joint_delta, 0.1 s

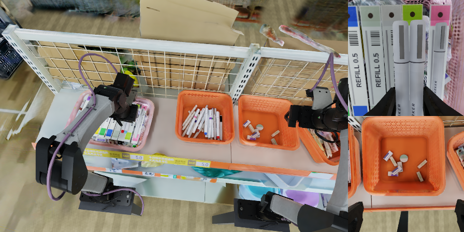R joints -14 74 90 -79 -7 -11, 271 -354 303, 46 1 -89, -1 -100 -2, 90. L joints -10 84 65 -58 -2 -6, 294 261 143, 22 -2 -98, -8 -100 0, 26. Camera -85 47 909, 47 3 -88, 10 -99 2

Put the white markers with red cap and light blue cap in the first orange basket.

L502492506499502501494
